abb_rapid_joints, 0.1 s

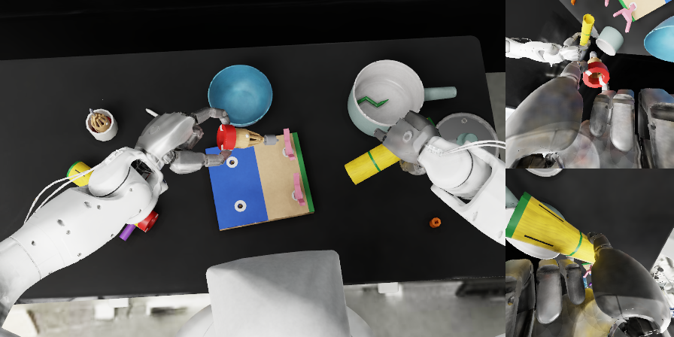R joints 139 -72 -63 109 -120 7 2, 445 -313 138, 21 -21 -96, -92 -38 -12, 45, tips -59 -64 200, -56 -121 200, -30 -76 98, -10 -80 92, 9 -86 81. L joints 105 -56 -26 107 -52 -20 1, 465 46 260, 0 -81 -59, 100 -3 5, 45, tips -49 70 195, -50 126 196, -25 80 96, -5 82 91, 13 87 82. Camera 124 27 1283, 26 -3 -96, -11 -99 0
T_ROB_R: MoveAbsJ [139.3,-71.6,-62.7,108.9,-120.3,6.5,1.8], vmax, fine, tool0;
T_ROB_R: g_MoveTo 45.2;
T_ROB_R: Set_thumb [-59.1,-64.3,200.2];
T_ROB_R: Set_index [-56.5,-121.5,199.6];
T_ROB_R: Set_middle [-30.1,-76.1,98.2];
T_ROB_R: Set_ring [-9.9,-80.0,91.6];
T_ROB_R: Set_little [9.1,-86.1,81.0];
T_ROB_L: MoveAbsJ [105.4,-55.6,-26.0,107.5,-51.9,-20.0,1.1], vmax, fine, tool0;
T_ROB_L: g_MoveTo 45.4;
T_ROB_L: Set_thumb [-48.8,69.7,195.1];
T_ROB_L: Set_index [-49.6,126.2,196.0];
T_ROB_L: Set_middle [-24.9,79.9,96.5];
T_ROB_L: Set_ring [-5.0,81.8,91.5];
T_ROB_L: Set_little [13.4,87.1,81.5];

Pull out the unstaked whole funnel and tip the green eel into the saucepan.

T_ROB_R: MoveAbsJ [132.1,-69.6,-66.4,106.0,-110.9,-4.3,10.0], vmax, fine, tool0;
T_ROB_R: g_MoveTo 36.8;
T_ROB_R: Set_thumb [-59.1,-64.2,200.2];
T_ROB_L: g_MoveTo 36.8;
T_ROB_L: Set_thumb [-48.7,69.7,195.1];
T_ROB_L: Set_index [-49.6,126.1,196.0];
T_ROB_L: Set_middle [-24.8,79.9,96.5];
